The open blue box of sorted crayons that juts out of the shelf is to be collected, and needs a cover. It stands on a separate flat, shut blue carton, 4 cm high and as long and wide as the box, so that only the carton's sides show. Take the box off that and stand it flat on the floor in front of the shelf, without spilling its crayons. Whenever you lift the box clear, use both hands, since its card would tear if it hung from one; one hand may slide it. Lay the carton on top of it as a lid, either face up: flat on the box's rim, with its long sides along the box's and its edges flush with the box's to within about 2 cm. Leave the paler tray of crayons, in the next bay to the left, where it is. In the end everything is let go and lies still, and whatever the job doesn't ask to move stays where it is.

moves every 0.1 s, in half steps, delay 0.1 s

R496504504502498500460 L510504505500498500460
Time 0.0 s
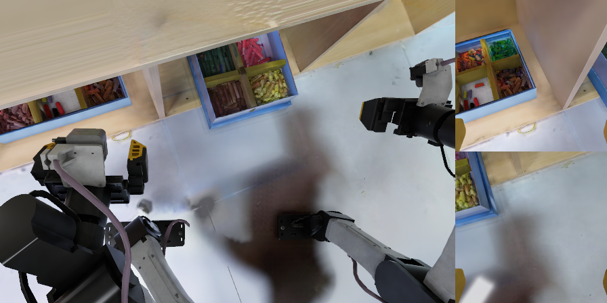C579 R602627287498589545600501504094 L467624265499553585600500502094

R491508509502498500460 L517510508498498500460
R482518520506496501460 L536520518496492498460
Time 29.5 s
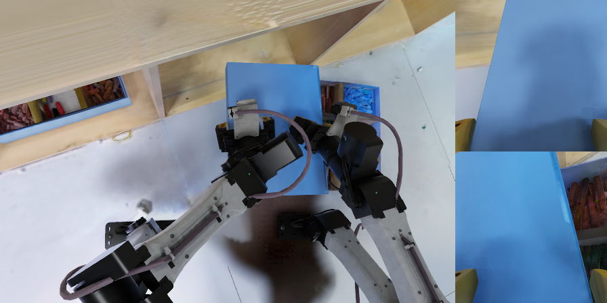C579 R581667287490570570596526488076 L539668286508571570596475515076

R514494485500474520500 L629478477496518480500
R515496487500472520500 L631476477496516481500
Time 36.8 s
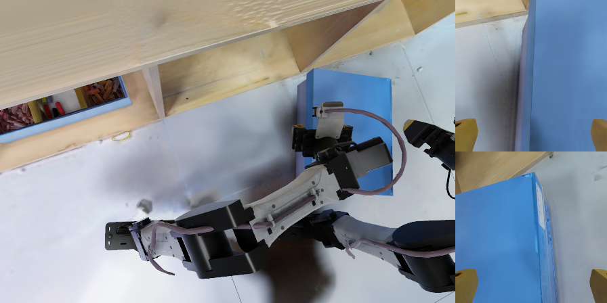C579 R649658287483568571594533490076 L584665284520574564596473500077

L493488511506494501500
L493490511506494501500
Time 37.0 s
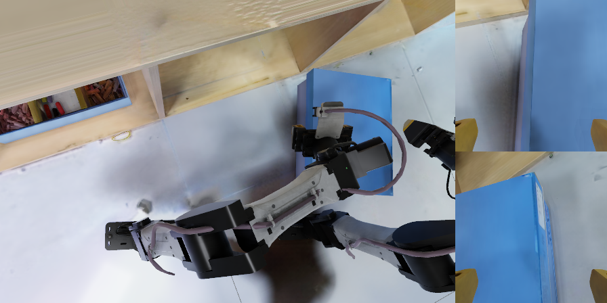C579 R649658287483568571594533490076 L584665284520574564596473500077

L493488511506494501500
L493488511506494501500
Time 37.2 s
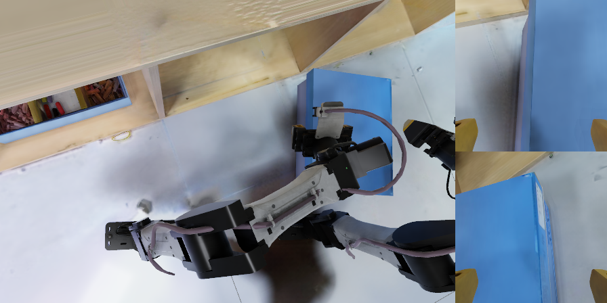C579 R649658287483568571594533490076 L584665284520574564596473500077

L493488511506494501500
L493488511506494501500
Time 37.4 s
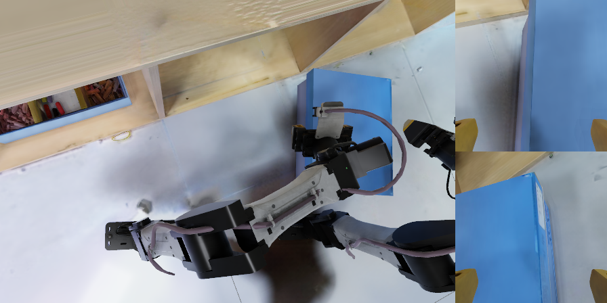C579 R649658287483568571594533490076 L584665284520574564596473500077

L493488511506494501500
L495490512506494501500
done
